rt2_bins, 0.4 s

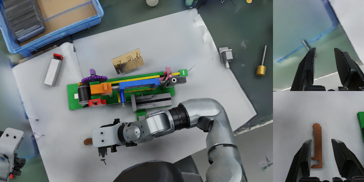R 184 113 49, 13 73 -67, 98 -18 -1, 31. L 188 358 65, -3 3 -100, -53 -85 -1, 30. Camera 155 4 824, 17 -5 -98, -30 -95 0

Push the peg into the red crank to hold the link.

0 128 128 128 128 128 128 155 123 140 127 130 131 153 162
